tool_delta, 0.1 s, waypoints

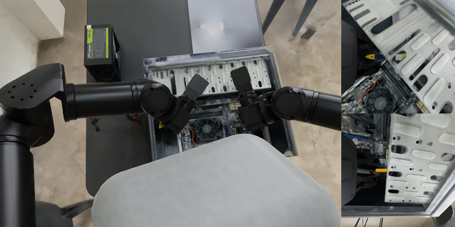R 297 832 215, 36 89 26, 88 -42 22, 31. L -2 853 207, -8 96 26, 80 21 -56, 37. Camera 887, 0 97 24, 100 0 0

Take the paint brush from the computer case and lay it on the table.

R501500500500500500501 L498501505500500500499
